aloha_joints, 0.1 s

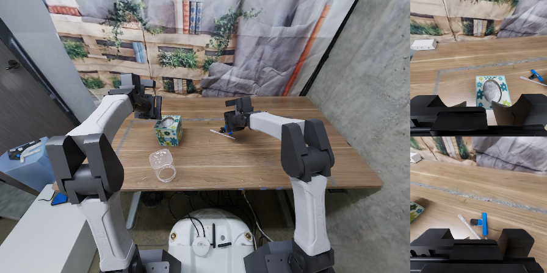R joints 11 129 100 -12 -5 -1, 568 -123 65, 72 24 -66, 27 -96 -5, 39. L joints 2 119 112 -37 8 7, 545 252 181, 72 -12 -68, -15 -99 0, 64. Camera -16 33 627, 69 -2 -72, -5 -100 -1
[0.038, 2.075, 1.959, -0.641, 0.143, 0.128, 0.86, 0.193, 2.247, 1.740, -0.216, -0.091, -0.011, 0.53]

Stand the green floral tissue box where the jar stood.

[0.045, 2.081, 1.961, -0.643, 0.144, 0.126, 0.86, 0.164, 2.281, 1.779, -0.260, -0.093, -0.054, 0.54]
